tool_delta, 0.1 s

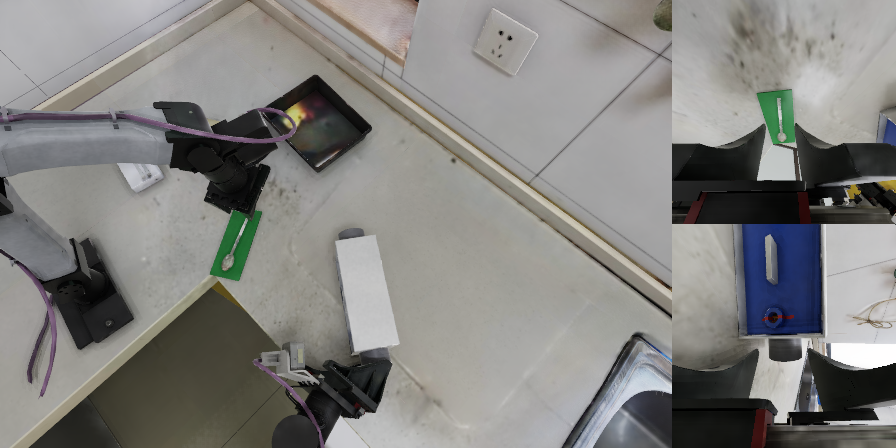R 58 664 12, 52 29 80, 43 -90 5, 79. L -193 661 307, 6 98 16, 94 -1 -33, 46. Camera 725, 0 92 38, 100 0 0

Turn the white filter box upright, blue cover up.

R501503517500501498501 L500500500500500500499
